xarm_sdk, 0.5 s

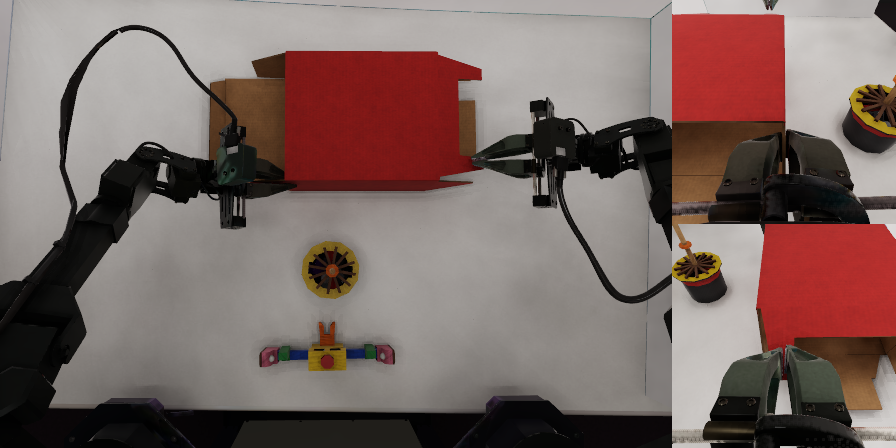R 441 -237 126, 0 82 -57, 100 -2 -1, 0. L 415 61 84, -1 -85 -53, -100 1 0, 3. Camera 298 -4 854, 7 -1 -100, -1 -100 1
right.set_servo_cartesian([441.2, -236.9, 125.7, -178.5, -55.1, 87.9])
right.set_gripper_position(0)
left.set_servo_cartesian([414.7, 60.5, 84.0, 179.5, -58.2, -90.1])
left.set_gripper_position(34)

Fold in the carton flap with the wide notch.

right.set_servo_cartesian([444.6, -198.1, 82.1, -179.7, -55.0, 89.3])
left.set_servo_cartesian([417.6, 64.4, 80.2, 180.3, -58.0, -90.4])
left.set_gripper_position(0)
